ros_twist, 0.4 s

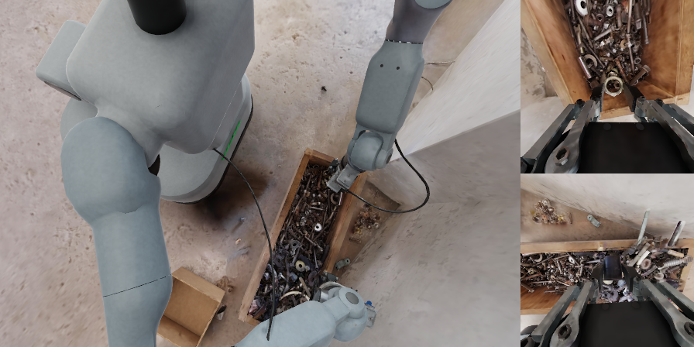R 497 -321 254, 8 -1 -100, 3 -100 1, 34. L 430 21 195, 1 -9 -100, -97 22 -3, 34. Camera 237 -201 1121, -6 14 -99, 92 39 0

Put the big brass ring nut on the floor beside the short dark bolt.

right_twist: {linear: {x: -0.001, y: 0.001, z: 0.001}, angular: {x: 0.00, y: 0.00, z: 0.00}}
right_gripper: {position: 0.019}
left_twist: {linear: {x: -0.001, y: 0.003, z: -0.004}, angular: {x: 0.01, y: 0.00, z: -0.01}}
left_gripper: {position: 0.019}
